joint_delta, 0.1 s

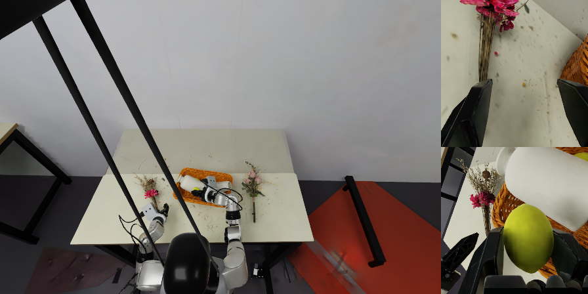R joints -59 -10 -7 11 86 77 -35, 359 23 128, 45 73 -51, 32 -67 -68, 36. L joints -9 22 15 -37 -86 47 68, 301 193 80, 83 13 -55, 40 -82 41, 55. Camera -95 -66 1014, 64 -3 -76, -2 -100 2

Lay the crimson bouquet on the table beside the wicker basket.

R435516524592595487359484 L530523506498505517487499
